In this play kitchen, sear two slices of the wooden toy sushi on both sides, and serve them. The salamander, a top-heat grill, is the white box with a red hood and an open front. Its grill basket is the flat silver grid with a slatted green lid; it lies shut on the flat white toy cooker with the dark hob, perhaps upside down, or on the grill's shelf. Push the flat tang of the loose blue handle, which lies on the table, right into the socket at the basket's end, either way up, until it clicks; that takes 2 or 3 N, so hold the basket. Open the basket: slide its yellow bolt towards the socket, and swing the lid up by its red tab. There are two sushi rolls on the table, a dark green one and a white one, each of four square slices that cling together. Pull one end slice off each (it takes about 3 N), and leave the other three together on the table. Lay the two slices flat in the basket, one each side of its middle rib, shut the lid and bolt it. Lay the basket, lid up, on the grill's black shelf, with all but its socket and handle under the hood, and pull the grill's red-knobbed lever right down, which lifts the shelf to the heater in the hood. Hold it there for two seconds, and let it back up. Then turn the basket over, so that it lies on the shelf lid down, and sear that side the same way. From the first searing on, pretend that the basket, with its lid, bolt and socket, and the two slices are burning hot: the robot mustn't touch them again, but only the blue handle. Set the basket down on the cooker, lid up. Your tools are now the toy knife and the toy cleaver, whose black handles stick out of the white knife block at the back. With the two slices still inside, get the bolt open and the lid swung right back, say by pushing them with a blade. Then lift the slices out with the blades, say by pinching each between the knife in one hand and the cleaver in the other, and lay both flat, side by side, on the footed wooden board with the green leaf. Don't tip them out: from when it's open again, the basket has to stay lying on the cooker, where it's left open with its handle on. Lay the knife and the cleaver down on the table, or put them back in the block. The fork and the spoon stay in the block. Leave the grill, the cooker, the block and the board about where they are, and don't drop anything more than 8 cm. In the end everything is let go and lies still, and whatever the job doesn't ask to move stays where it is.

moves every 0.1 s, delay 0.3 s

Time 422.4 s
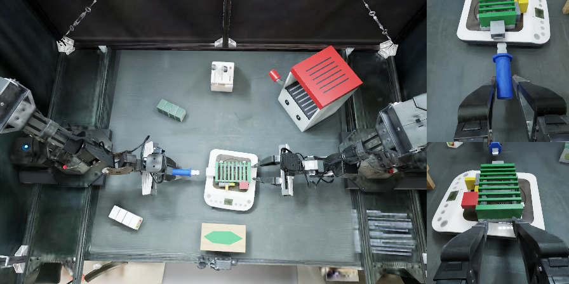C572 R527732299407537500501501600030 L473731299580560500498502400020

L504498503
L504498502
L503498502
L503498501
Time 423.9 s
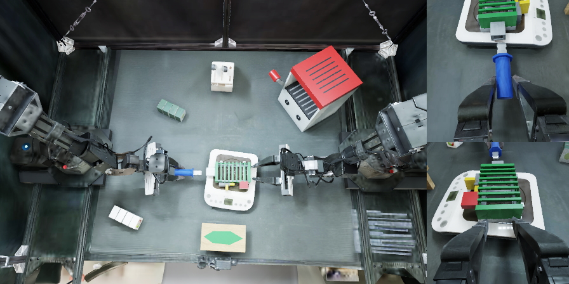C572 R526732299407537501501501600030 L475732299581559500499502400020

L501501501
hold
hold
hold
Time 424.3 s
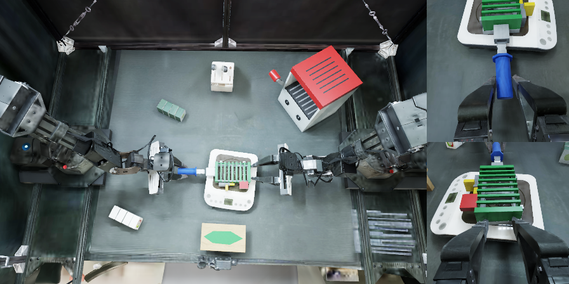C572 R526732299407537501501501600030 L477732300580560501500501400020

L504500499
L507500500
L509501500
L510501500501500500490
R497500500 L510501500
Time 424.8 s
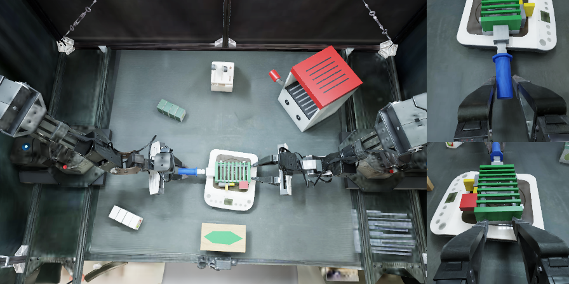C572 R525732299407537501501501600030 L478732300580560501500501400020

R496501500 L509500500
R496500500 L509500501
R498501500 L509500500501501501490
L507501500
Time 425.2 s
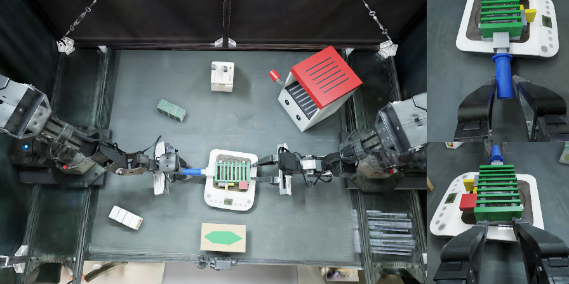C572 R525732299407537501501501600030 L481733300580560501501501400020

L508500500
L509500500
L511498500
L510498500
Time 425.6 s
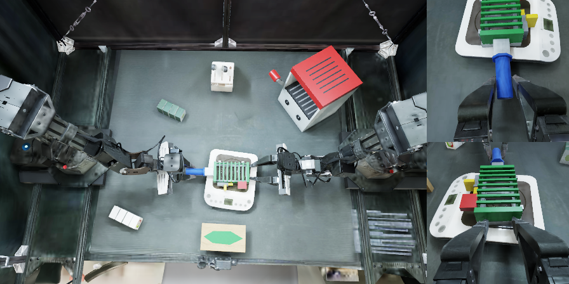C572 R524732299407537500501501600030 L483733300579561501500502400020

L510498500
L510497500
L509497500
L510496499
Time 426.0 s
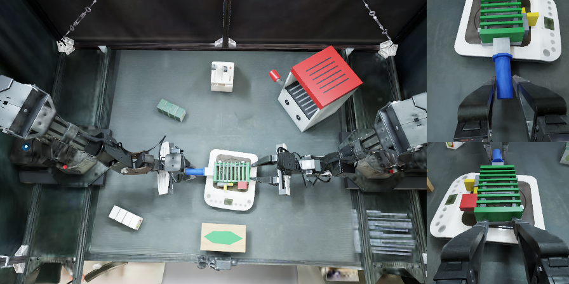C572 R524732299407537500501501600030 L483733300579562501500502400020

L509497499
L509497499
L509496499
L509496499
L509497500
L509496499
L509496499
L510495500
L509496499
L509496499
R505485500 L505497500
R511470500500502500500 L503498500
R515459499 L498499500500500500490
R519458496500501500500 L494500500
R508478493506494491500 L494500500
R495495488511486483500 L495500500
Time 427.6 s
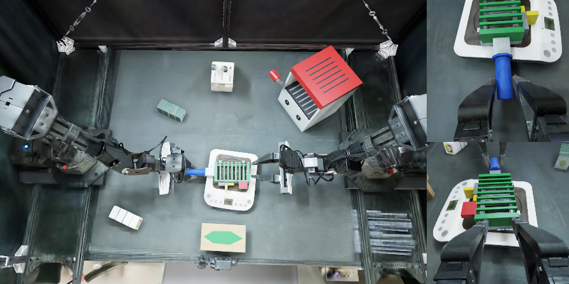C572 R525725300407536502503501600030 L484734300579562501500502400020

R485502488514482479500 L496500500
R482501489516480480500 L496500500
R482501489515479481500 L496500500
R482500488514478482500 L497500499
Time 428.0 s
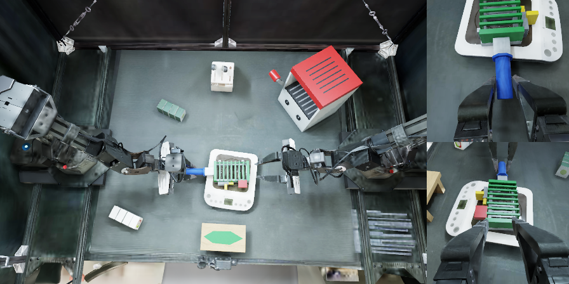C572 R527719297412548497492491599030 L483734300579562501500502400020

R482502489513476482500
R483503489511475482500
R483502488507475481500
R483501489505475481500
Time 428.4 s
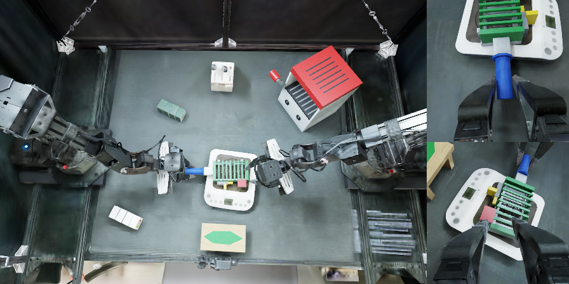C572 R521719294429569487462477590030 L483733300579562502500502400020

R483501489506475480500
R483500489507475481500
R485500490512476482500
R485500491515476483500
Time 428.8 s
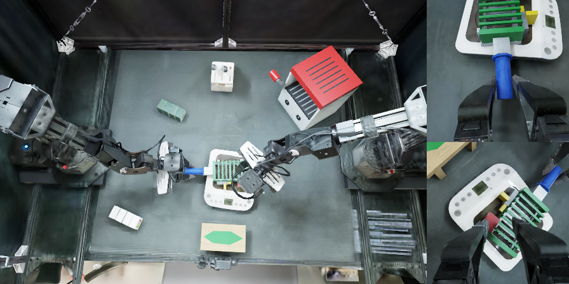C572 R515721290453585477431481570030 L482733300578562501500502400020

R487499489518477484500
R488498488520477486500
R488498488522477488500
R488498490523478489500
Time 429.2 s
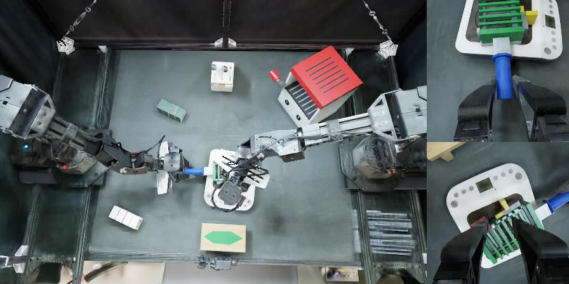C572 R510722289481596481411491546030 L482733300578562501500502400020

R488496491524479489500
R489496491525479489500
R493494493516486493500
R497493494507493498500
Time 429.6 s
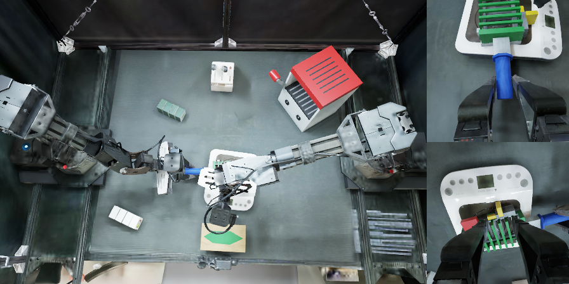C572 R505723287499600506402498519030 L482733300578562501500502400020

R499493496
R498493497
R499493498
R499494498
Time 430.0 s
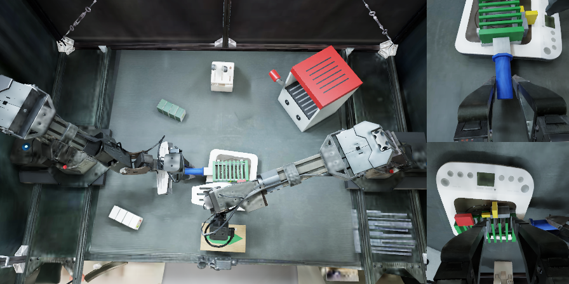C572 R504723285506597524400505505030 L482733300578562501500502400020

R500495498
R499495498
R500496499
R500496499
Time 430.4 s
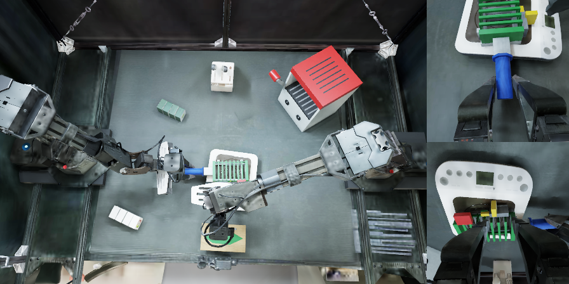C572 R503723286505597524400505505030 L482733300578562501500502400020

R500497498
R500497499
R500497499
R500497499
R500497499
R500498499
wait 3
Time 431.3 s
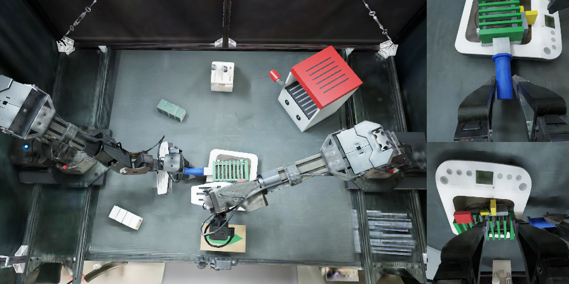C572 R503722285505597524400504504030 L482733300579562501500502400020

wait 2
R503511503500497501500
R505523505501493503500
R504529506501494503500
R504531506501497501500
R503520504
R502512504
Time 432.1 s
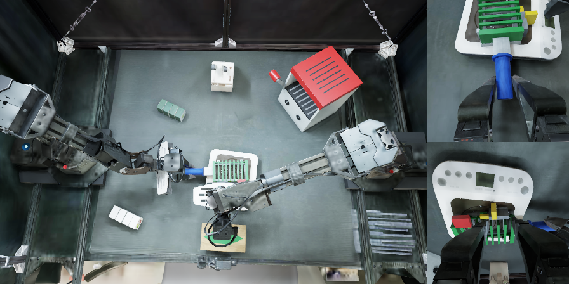C572 R504726286501597524400501500030 L482733300579562501500502400020

R497509503
R493508503
R489508503
R487509503
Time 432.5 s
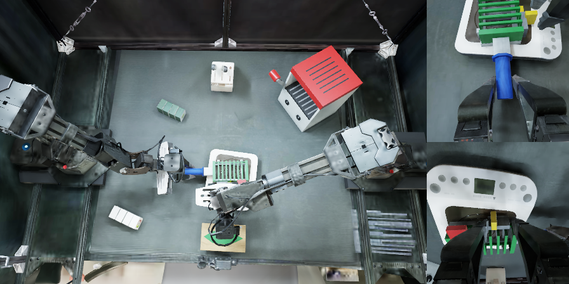C572 R504730286499597524400499498030 L482733300579562501500502400020

R485509503
R485509504
R489509504
R494509505
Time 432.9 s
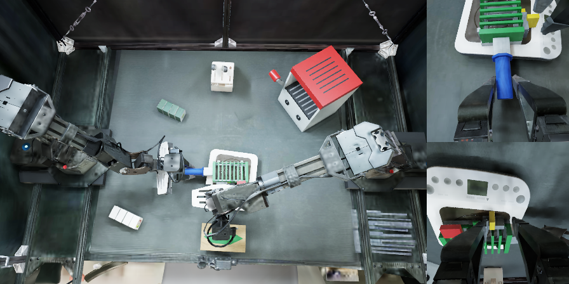C572 R501730286499597524400500497030 L482733300578562501500502400020

R498489501
R501471497
R516475500501500500507
R527484503500500501507
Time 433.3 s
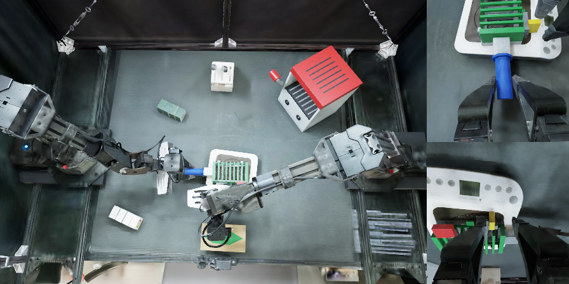C572 R498730285500597524400501498030 L482733300578562501500502400020

R532497504
R523502504
R519504504501501499509
R519505505502501499508
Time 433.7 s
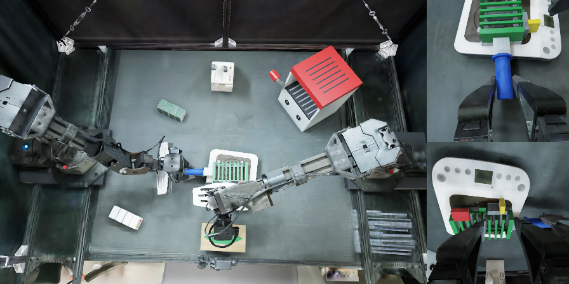C572 R504722286500597524400500498036 L482733300578562501500502400020

R519505504502500499505
R516504503
R514505503
R512505503
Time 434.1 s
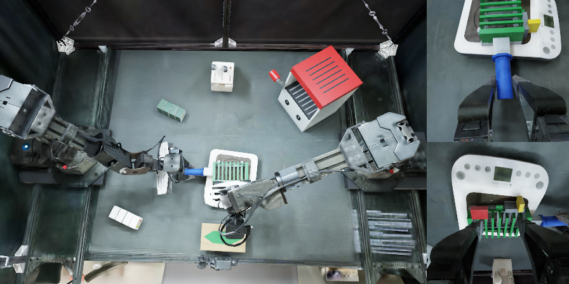C572 R511722287500597525400500498044 L482733300578562501500502400020

R511505503
R511505503
R511505502
R508505502
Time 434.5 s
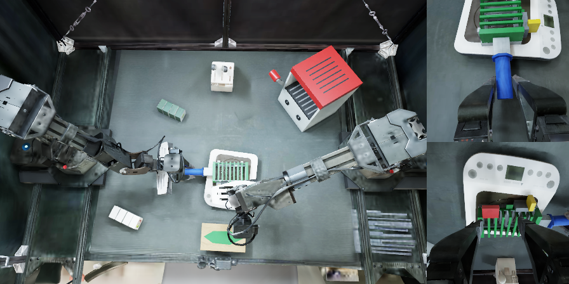C572 R515722287500597525400500497044 L482733300578562501500502400020

R505505502
R504505503
R503505502
R502505502
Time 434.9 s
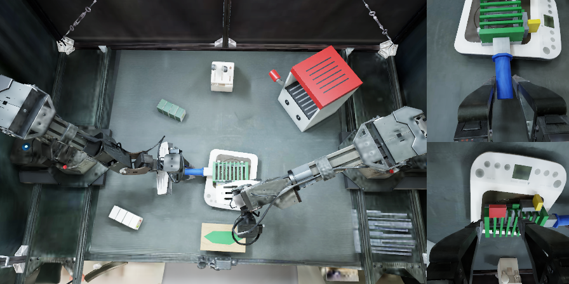C572 R517722287500597525400500497044 L482733300578562501500502400020

R502504501
R502504501
R501503500
R501503500
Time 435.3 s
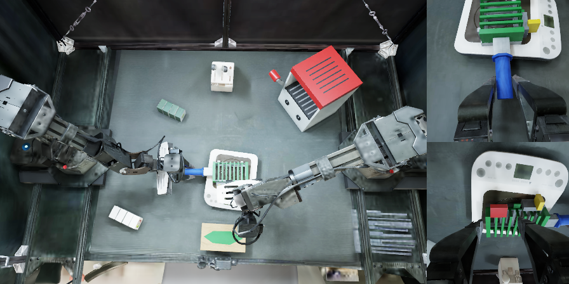C572 R518722288500597525400500497044 L482733300578562501500502400020

hold
R500502500
R500503500
R500502499
R501502500
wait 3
R500508501500501500500
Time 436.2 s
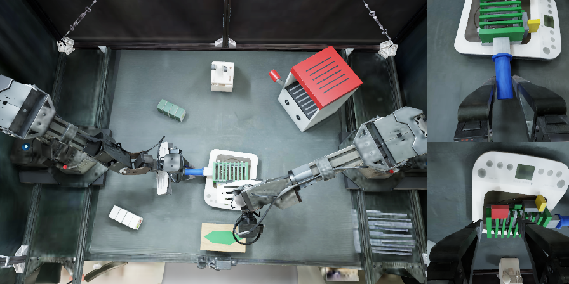C572 R518723288500597526400501498044 L482733300578562501500502400020

R500515502500502499500
R500520503501503499500
R500521504501503499500
R500514504501502499495
R500507503500501499495
R500501502500501500495
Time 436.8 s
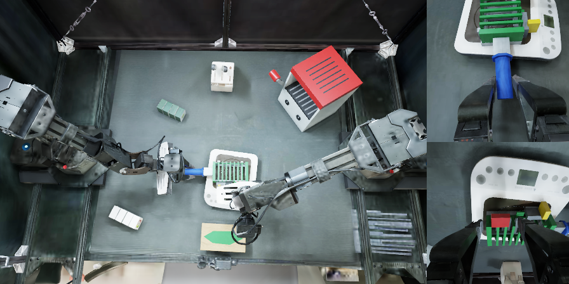C572 R518728288502596526400502500044 L482733300578562501500502400020

R500500502500501500495
R500500502500501500495
R500500503500501500495
R499500502500501500495
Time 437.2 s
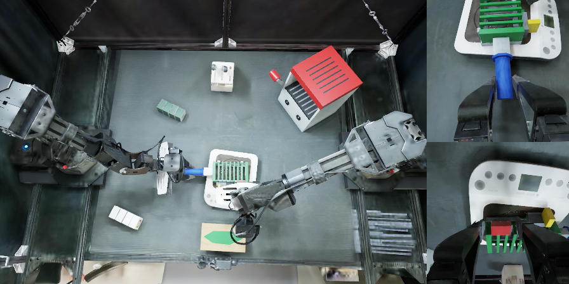C572 R518731288502596527400502500038 L482733300578562501500502400020

R500500502500501500495
R500500501500500500495
R500500500500500500495
R500500500500500500495
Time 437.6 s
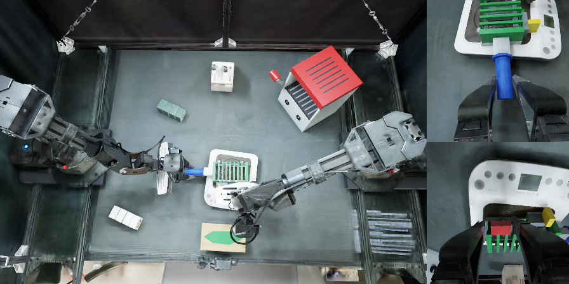C572 R518731288502596527400502501031 L482733300578562501500502400020

R500500500500500500495
R500499500500500500495
R500500500500500500495
R500499499500500500508
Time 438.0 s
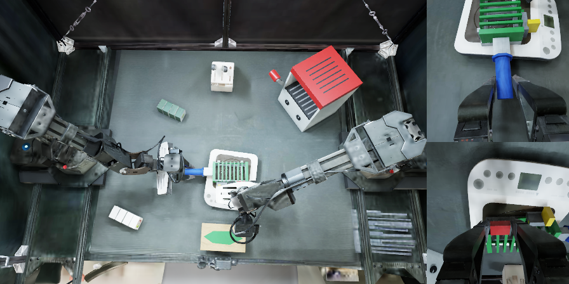C572 R518731288502596527400502501026 L482733300578562501500502400020

R500486504493500500500
R500474508486500500500
R499464515480501501500
R498461519479502502500
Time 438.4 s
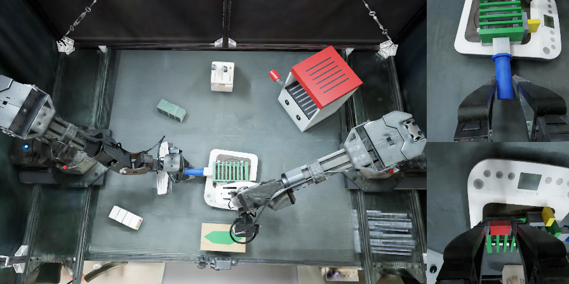C572 R518731288503597526400503501026 L482733300579562501500502400020

R497464527479502502500
R497469531480502502500
R498476536480503501500
R498482539480503501500
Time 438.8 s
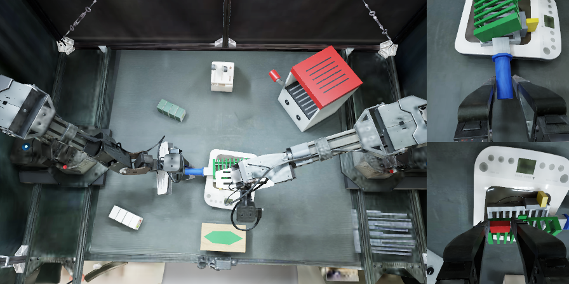C572 R518722293504600504400504499026 L482733300579562501500502400020

R498489542480503501500
R498496544480504501500
R498503539482504500500 L499502500
R499509531483503499500 L499502501
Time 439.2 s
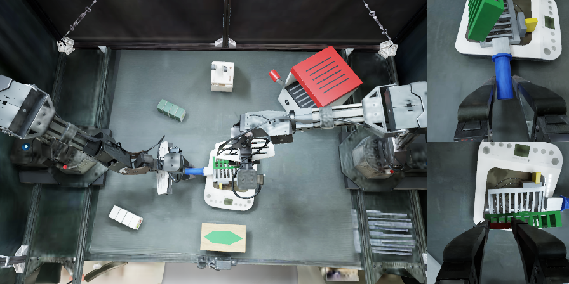C572 R518715303504598479400503498027 L482733300579562501500502400020

R498510523486501500500 L499502499
R498510521488501501500 L499502499
R498507514492501500500
R497503507496501500500 L498502500
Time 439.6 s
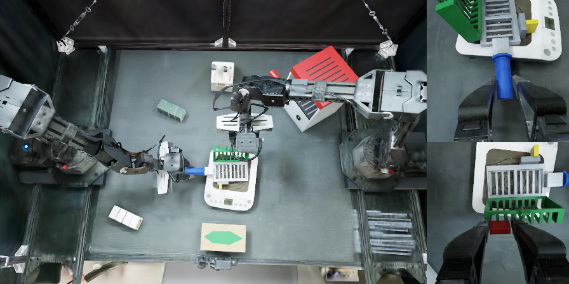C572 R519717316503591459400503500026 L483733300579561501500502400020

R497499501499500501519 L499502500
R498498501500500501519 L499501500
R497498501500500501511
R497498500
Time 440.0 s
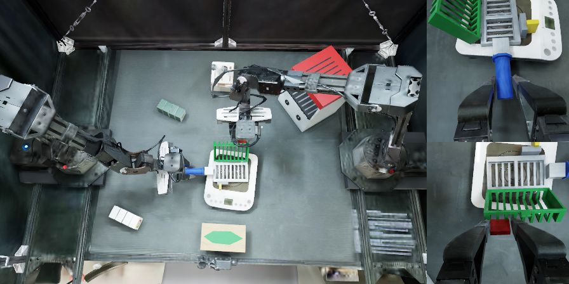C572 R519720320503587451400503501030 L483733300579561501500502400020

R497497500
R498499499
R498484508
R498469517
R499474515
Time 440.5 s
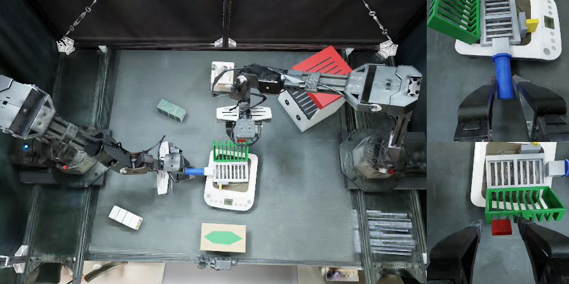C572 R519720320502587451400503501044 L483733300579562501500502400020

R500485511
R500493503
R500495501
R500495501
